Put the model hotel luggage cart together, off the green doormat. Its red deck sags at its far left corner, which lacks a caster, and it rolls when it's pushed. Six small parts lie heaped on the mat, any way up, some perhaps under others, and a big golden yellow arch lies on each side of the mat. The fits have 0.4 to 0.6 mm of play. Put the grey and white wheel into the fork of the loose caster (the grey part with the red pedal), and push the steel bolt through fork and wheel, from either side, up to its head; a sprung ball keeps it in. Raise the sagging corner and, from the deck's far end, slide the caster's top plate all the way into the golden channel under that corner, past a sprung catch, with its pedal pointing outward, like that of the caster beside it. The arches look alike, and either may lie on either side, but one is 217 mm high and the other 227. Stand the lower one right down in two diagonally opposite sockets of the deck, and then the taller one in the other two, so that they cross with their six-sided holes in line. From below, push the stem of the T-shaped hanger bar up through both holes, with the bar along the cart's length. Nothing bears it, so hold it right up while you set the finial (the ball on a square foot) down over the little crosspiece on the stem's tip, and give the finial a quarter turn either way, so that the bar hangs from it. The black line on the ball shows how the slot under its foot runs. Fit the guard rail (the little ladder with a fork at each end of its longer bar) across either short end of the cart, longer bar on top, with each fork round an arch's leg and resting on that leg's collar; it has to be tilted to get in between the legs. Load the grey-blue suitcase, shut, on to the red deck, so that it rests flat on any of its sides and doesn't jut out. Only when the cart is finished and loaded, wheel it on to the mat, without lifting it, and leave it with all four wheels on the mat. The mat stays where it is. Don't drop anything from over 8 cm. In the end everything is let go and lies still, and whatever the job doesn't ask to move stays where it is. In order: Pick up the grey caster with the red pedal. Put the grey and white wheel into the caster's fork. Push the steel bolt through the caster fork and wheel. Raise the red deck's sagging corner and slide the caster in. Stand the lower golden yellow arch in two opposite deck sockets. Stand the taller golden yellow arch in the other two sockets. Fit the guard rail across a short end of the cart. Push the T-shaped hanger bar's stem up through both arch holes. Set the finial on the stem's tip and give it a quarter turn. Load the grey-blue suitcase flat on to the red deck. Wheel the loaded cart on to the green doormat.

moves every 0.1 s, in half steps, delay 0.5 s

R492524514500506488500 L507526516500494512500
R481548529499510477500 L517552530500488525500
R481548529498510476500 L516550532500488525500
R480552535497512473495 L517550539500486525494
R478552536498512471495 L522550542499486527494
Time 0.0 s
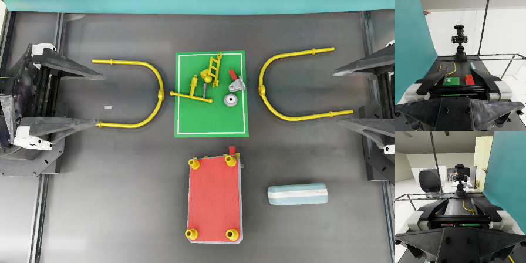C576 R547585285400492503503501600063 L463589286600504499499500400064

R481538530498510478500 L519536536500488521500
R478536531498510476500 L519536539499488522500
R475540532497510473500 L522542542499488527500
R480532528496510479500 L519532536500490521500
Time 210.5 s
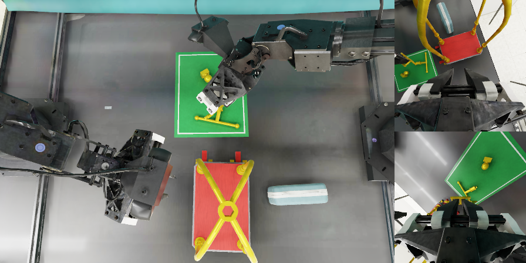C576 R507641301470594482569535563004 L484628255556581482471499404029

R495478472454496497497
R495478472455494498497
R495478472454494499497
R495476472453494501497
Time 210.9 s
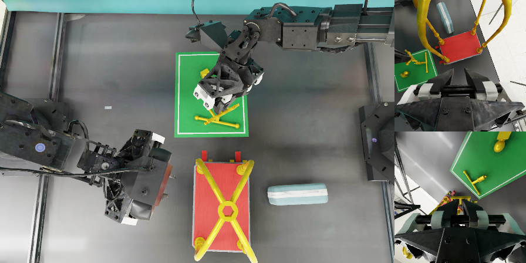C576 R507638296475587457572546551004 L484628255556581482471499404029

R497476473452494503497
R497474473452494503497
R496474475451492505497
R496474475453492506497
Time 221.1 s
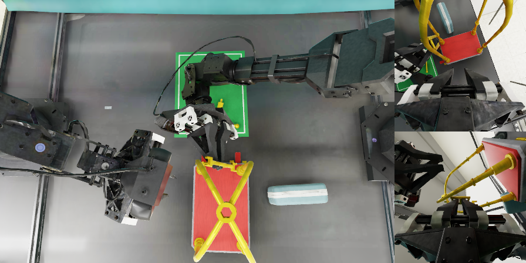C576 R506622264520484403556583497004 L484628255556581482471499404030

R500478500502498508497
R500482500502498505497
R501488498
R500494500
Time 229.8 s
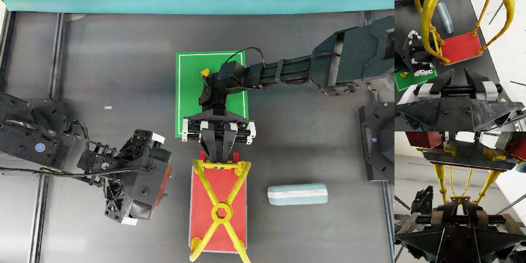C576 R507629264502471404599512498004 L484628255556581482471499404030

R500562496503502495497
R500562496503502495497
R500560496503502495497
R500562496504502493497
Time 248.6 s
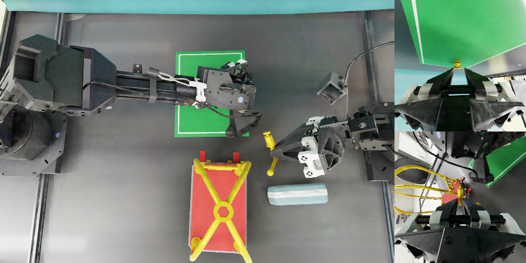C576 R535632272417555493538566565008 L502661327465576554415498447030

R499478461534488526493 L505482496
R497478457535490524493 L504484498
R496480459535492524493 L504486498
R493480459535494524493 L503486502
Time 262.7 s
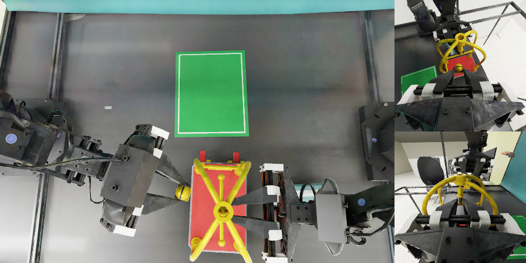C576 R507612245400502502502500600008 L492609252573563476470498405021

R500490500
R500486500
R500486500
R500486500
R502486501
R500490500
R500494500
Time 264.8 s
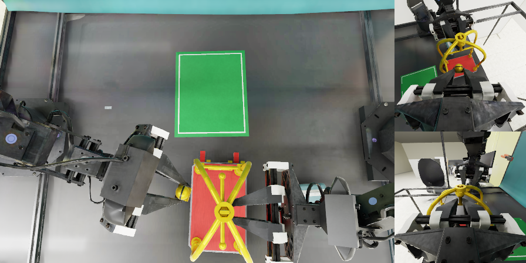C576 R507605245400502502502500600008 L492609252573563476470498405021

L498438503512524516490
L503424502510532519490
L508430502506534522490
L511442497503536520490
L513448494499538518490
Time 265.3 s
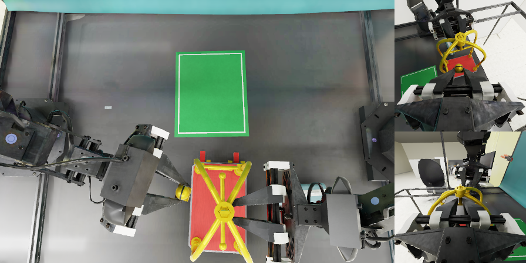C576 R507604245400502502502500600008 L492608251572565475467499405021

L516454493497540514490
L517458494494542510490
L517464494492544507490
L517466494490544506490
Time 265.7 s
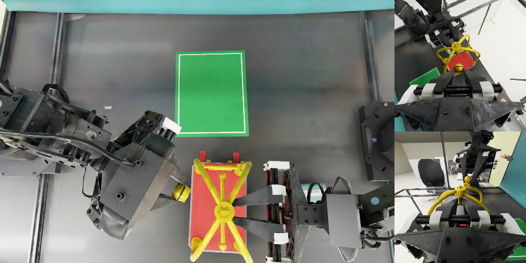C576 R507604245400502502502500600008 L493597252557575466448501415021

L517470494489542503490
L517470491488544500490
L517472491488544498490
L518474492488544498490
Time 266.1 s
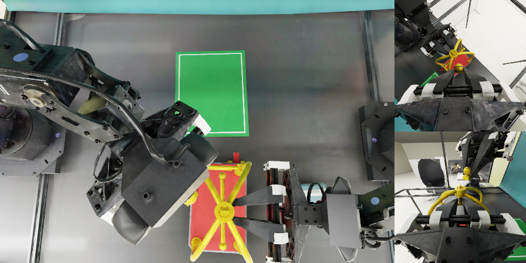C576 R507604245400502502502500600008 L496591251540578453428495431021

L517474494487544495490
L516476493486544492490
L516478493485542489490
L517480491485542487490
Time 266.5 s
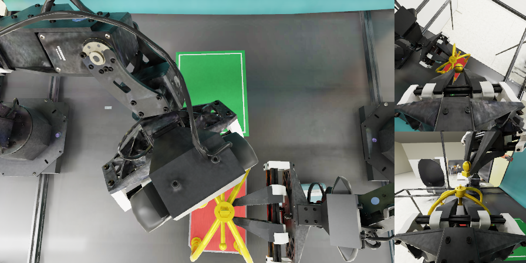C576 R507604245400502502502500600008 L500588250526577441414491450021

L518486489486542485490
L516492488486540485490
L508490493491526488490
L501494494495514493490
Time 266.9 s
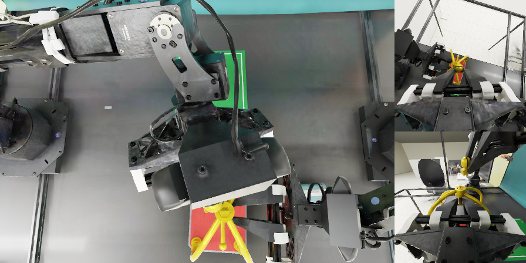C576 R507604245400502502502500600008 L504586248511572432404491475021

L495496493496508495490
L493498492495506497490
L492500491495504497490
L492504491
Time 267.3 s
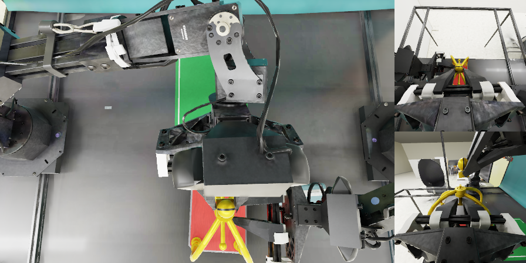C576 R507604245400502502502500600008 L509588246499566425400498500021

L490502490
L488494489
L487486490
L486482492
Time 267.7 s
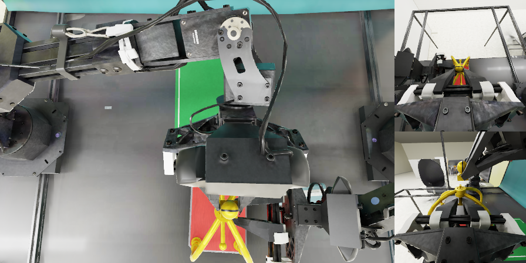C576 R507604245400502502502500600008 L509589246498566425400500502021

L484482491
L484482491
L486482492
L488484493
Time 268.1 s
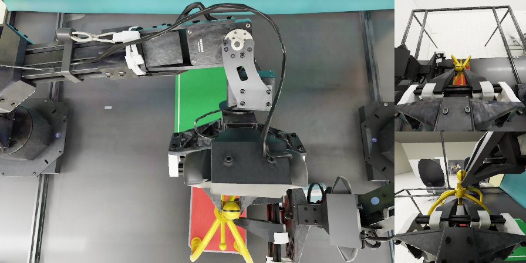C576 R507604245400502502502500600008 L510592246499565424400499501021

L491484495
L494486499
L496494500
hold
hold
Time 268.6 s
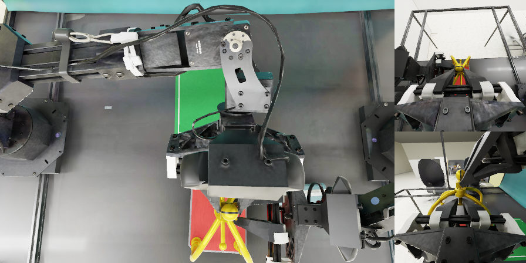C576 R507604245400502502502500600008 L509591245498565424400500502021

hold
hold
hold
L503502502
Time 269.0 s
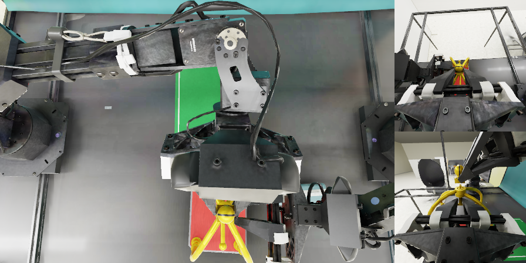C576 R507604245400502502502500600008 L508590245498565424400500503021

L502504504
L504508505
L504510505
L504510505
L502508504
L502506504
L502504504
L502502504
L502502504
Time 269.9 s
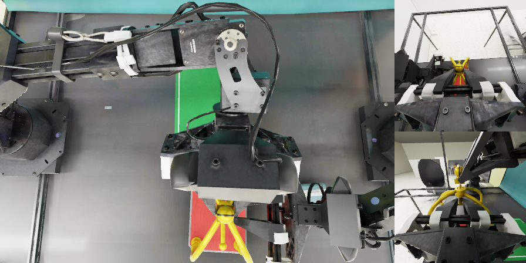C576 R507604245400502502502500600008 L508590244498565424400501503021

L502502504
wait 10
L501506498
L501510498
L500512500
L500514500500498500490
L500512500500496500490
L500510500
L498502499501504498490
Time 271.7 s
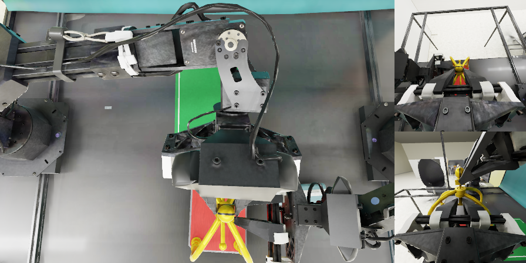C576 R507604245400502502502500600008 L508591245498565424400501503021

L498502499501514498490
L498502499502508501490
L501502498500498500490
hold
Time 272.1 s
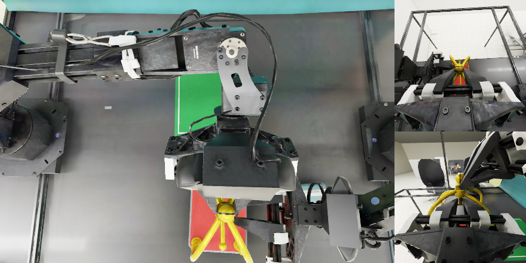C576 R507604245400502502502500600008 L509594245498564424400500502021

hold
hold
hold
hold
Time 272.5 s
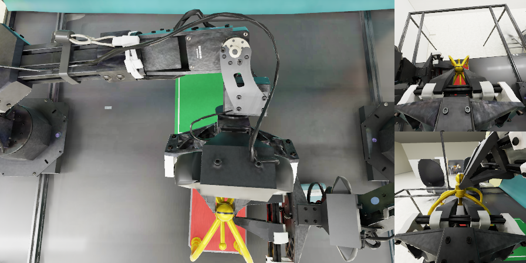C576 R507604245400502502502500600008 L508594245496565424400501505021

hold
L498502499502486501490
L499502497502470501490
L500502500502462501490
L500502500500460500490
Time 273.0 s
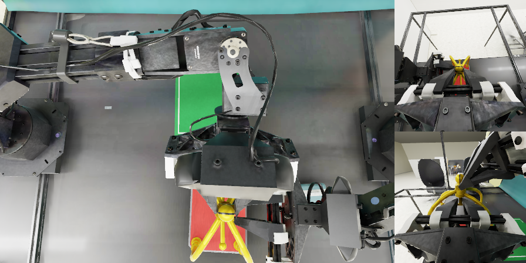C576 R507604245400502502502500600008 L509594245498564423400501504021

L500502500500458500490
L500502500500458500490
L500502500500460500490
L502502501500460500490
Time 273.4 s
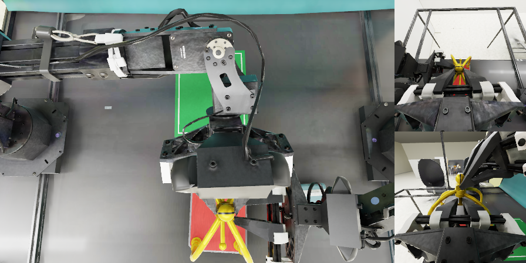C576 R507604245400502502502500600008 L509594245509565424401501489021

L503502499500460500490
L502502501501458498490
L502502501501460498490
L502504501501460498490
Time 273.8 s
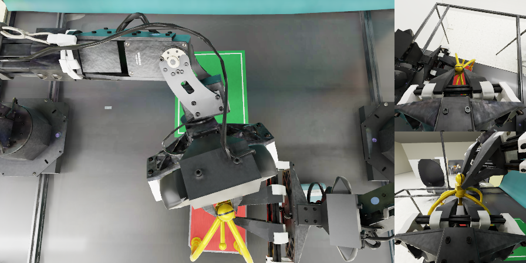C576 R507604245400502502502500600008 L508594245528565429407500464021

L502502501500460500490
L502504501502460501490
L503504499503460499490
L503504499504462498490
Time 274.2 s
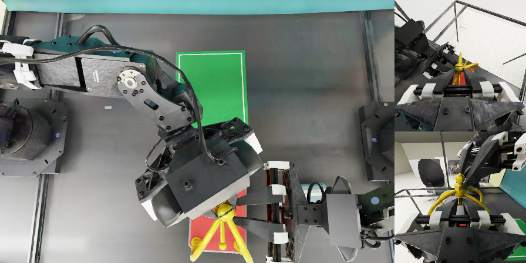C576 R507604246400502502502500600008 L508594245545565438419500441021

L503504499504464498490
L504504500504464498490
L503502502504466498490
L503502502505468498490
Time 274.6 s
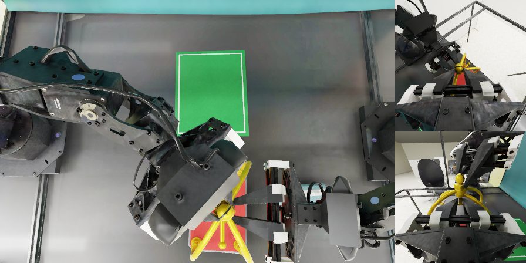C576 R507604246400502502502500600008 L508594245557565450435499424021

L503502502505470498490
L504504500505472498490
L504504500507470499490
L503504502507470499490
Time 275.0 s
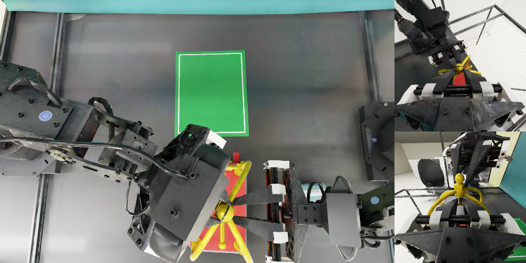C576 R507604246400502502502500600008 L508594245569564467458498409021

L504504500507466499490
R501502494 L506504497507464499490
R501502494 L507504495507478499490
R501502494 L507504495507492499490
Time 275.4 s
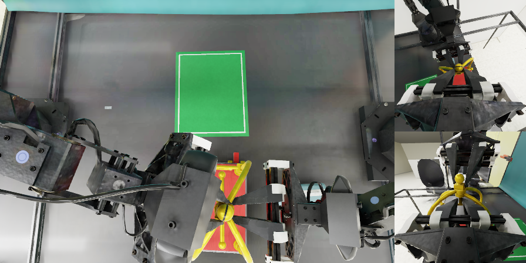C576 R507604246400502503503500600008 L508594246574564481477497403021

R501502494 L506504494
R501502494 L507504495
R501502494 L507504495
R501502494 L506504494
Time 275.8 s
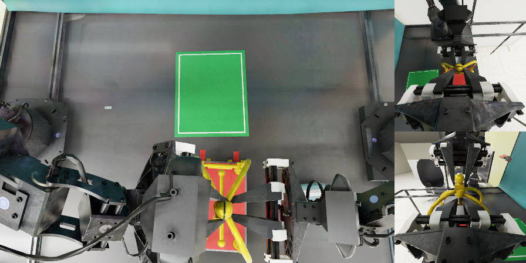C576 R506604247400502503503500600008 L508594246576564496496498400021

L505504498
L504502500
hold
L502504504
